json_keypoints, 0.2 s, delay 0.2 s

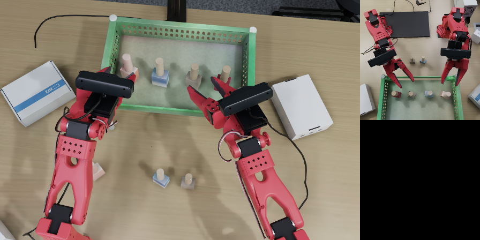R 324 -35 200, 86 39 -33, 43 -90 5, 41. L 328 133 212, 87 -13 -47, 19 98 7, 40. Camera 4 7 831, 36 1 -93, 6 -100 2
{"right": {"points": [220.5, -82.2, 239.7, 310.3, -7.3, 198.8, 336.8, -62.4, 201.8]}, "left": {"points": [223.1, 149.6, 269.1, 333.4, 163.1, 214.5, 322.0, 103.8, 210.4]}}

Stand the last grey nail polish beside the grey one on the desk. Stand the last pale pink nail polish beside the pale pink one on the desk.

{"right": {"points": [251.4, -58.4, 223.1, 340.3, 16.7, 180.3, 367.2, -39.3, 183.2]}, "left": {"points": [260.0, 139.6, 252.2, 369.9, 151.7, 196.5, 357.5, 92.0, 192.5]}}
